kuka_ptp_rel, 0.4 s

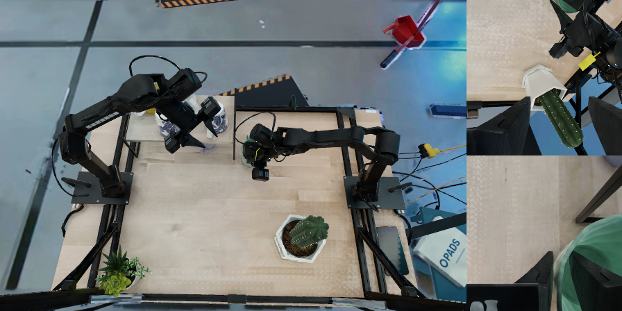R joints -17 104 64 -18 -7 -17, 111 -39 76, 5 53 -85, 100 1 6, 12. L joints 24 91 106 -72 27 -103, 71 92 322, -23 -60 -77, 53 -73 42, 44. Camera -288 16 1037, 40 0 -92, 2 -100 0

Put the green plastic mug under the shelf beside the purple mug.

R: PTP_REL {A1 1.42, A2 -1.62, A3 6.67, A4 -12.95, A5 2.85, A6 2.08}
R: GRIP(0.0)
L: GRIP(44.7)
